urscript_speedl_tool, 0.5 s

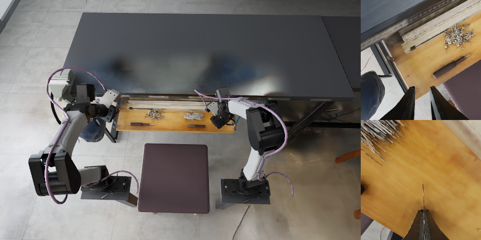R 185 962 473, -10 99 12, 77 1 64, 0. L -301 826 473, 31 82 48, 85 -1 -53, 16. Camera 977, 0 89 46, 100 1 0

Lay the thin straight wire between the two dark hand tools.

speedl(in_tool([0.015, 0.002, -0.029, 0.00, 0.00, 0.00]), a=5) # right
rq_move(255) # right
speedl(in_tool([0.000, 0.000, 0.000, 0.00, 0.00, 0.00]), a=5) # left
rq_move(209) # left
